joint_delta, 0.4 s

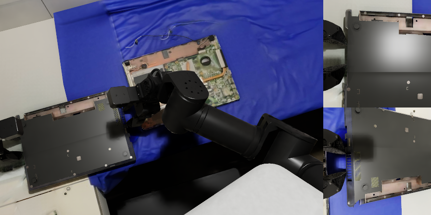R joints -33 -3 51 -81 31 46 67, 423 110 34, 1 47 -88, 100 0 1, 38. L joints -27 61 -36 -74 -14 1 -73, 421 454 38, 0 -18 -98, -100 -1 0, 38. Camera 183 66 1020, 23 -7 -97, -28 -96 0

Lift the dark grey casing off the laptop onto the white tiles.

R481499533543423472445499 L495465491541485473516499
